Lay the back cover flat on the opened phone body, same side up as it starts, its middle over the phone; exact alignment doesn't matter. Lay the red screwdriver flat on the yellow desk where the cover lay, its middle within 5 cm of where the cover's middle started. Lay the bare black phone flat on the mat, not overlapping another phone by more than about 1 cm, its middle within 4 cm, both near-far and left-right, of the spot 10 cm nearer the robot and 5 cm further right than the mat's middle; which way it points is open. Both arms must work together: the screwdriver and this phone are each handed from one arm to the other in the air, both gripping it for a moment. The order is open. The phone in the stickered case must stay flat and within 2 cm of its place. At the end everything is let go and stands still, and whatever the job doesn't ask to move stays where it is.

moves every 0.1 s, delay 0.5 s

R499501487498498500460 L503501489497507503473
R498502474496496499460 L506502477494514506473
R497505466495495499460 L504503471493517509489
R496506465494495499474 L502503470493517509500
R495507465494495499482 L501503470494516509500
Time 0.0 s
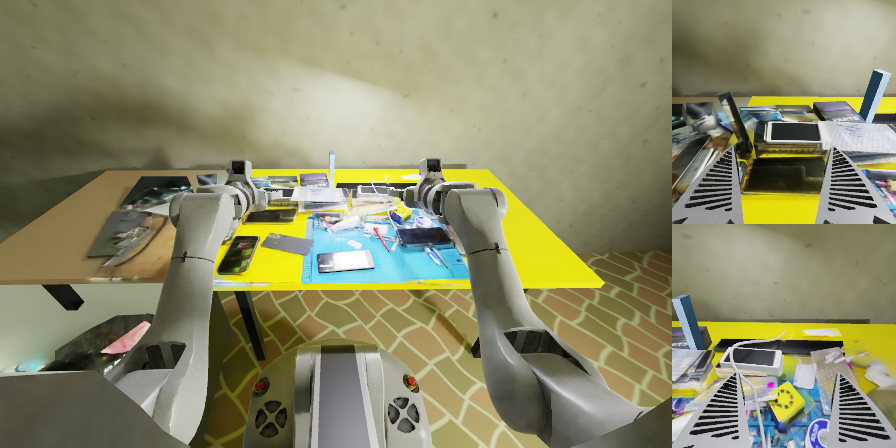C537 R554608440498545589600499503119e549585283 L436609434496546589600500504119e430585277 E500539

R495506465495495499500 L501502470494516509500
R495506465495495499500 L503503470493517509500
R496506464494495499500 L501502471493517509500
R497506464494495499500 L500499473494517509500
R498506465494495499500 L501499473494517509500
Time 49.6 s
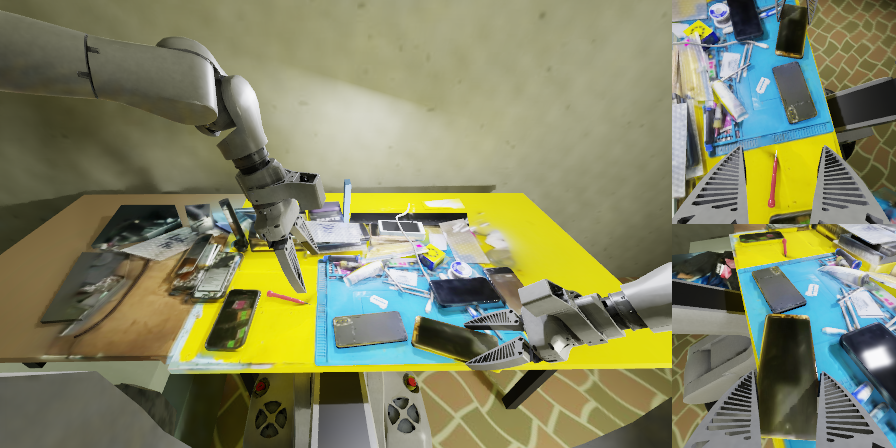C537 R573641327438576520531500595090e628555227 L487609349531595494483500401101e405491303 E500539

R506484497
R513466495
R512460492
R508461491
R503477493e503489495
R500495495e503491498
R500503496
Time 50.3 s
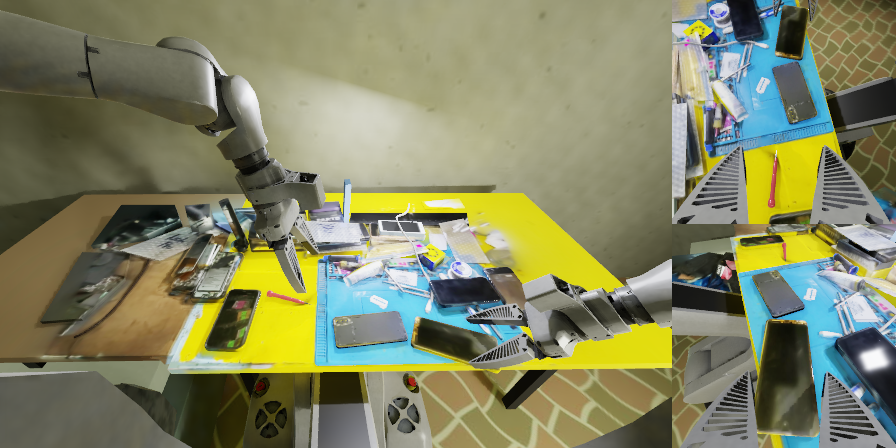C537 R576633327439576520530499595093e628554226 L487609349531595494483500401101e405491303 E500539

hold
hold
hold
hold
hold
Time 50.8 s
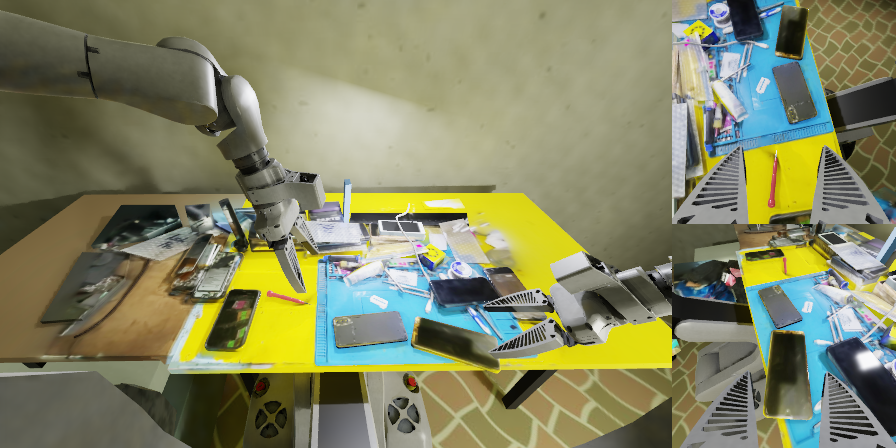C537 R578624325438576519531501595093e629551223 L487609349531595494483500401101e405491303 E500539

hold
hold
hold
hold
hold
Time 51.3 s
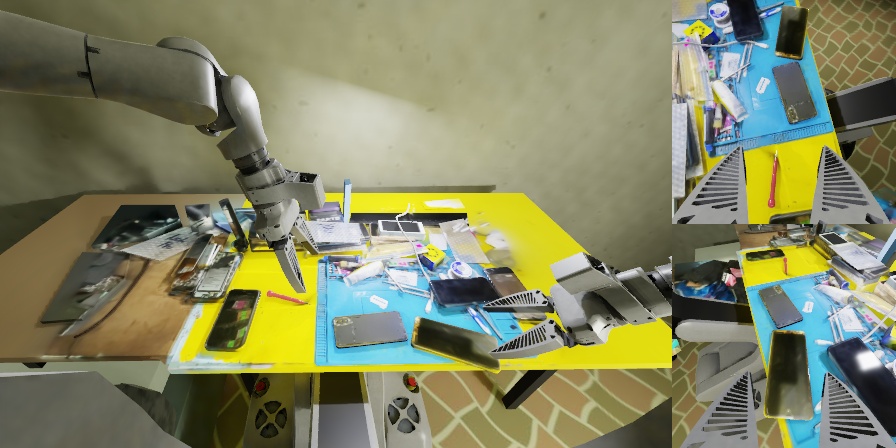C537 R578624325438576520531501595093e629551223 L487609349531595494483500401101e405491303 E500539

hold
hold
hold
hold
hold
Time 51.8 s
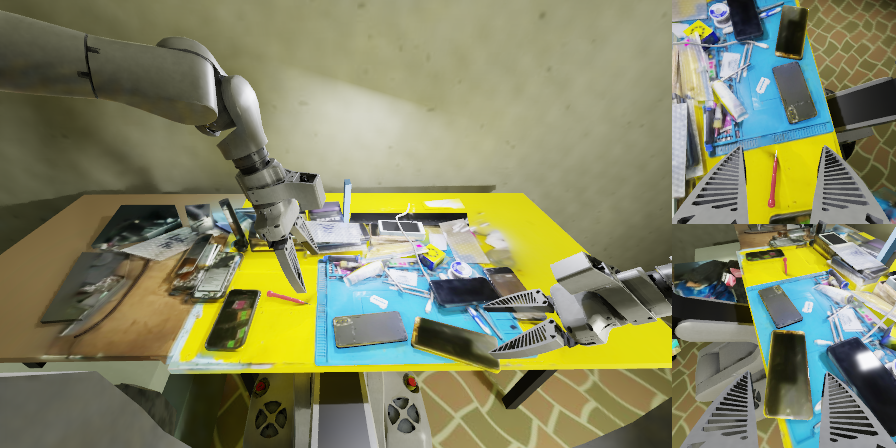C537 R578624325438576520531500595093e629551223 L487609349531595494483500401101e405491303 E500539

done
